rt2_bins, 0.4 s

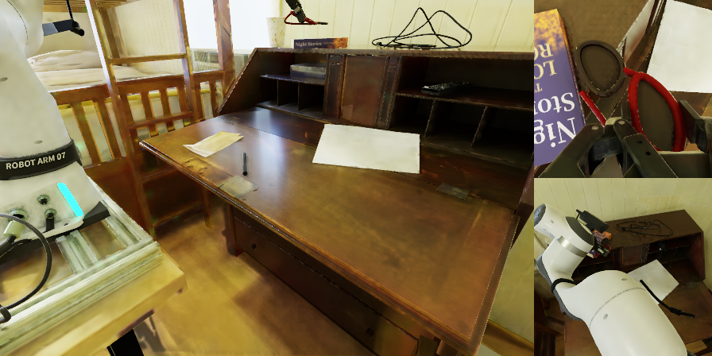R 746 -46 336, 25 -48 -84, -87 -49 2, 49. Camera -37 -623 299, 63 61 -49, 68 -73 -3

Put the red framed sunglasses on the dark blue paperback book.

0 159 132 125 128 128 162 229
